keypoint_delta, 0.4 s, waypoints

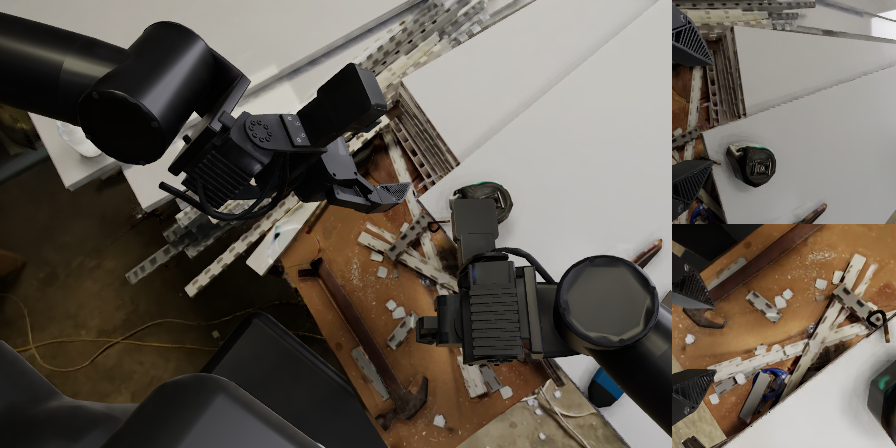R 160 762 26, 5 100 -8, 100 -5 -1, 55. L 67 649 240, 65 71 27, 38 0 -93, 84. Camera 943, 0 97 23, 100 0 0

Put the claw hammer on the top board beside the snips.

R453547495498499475503501514 L500500500498500505502500496
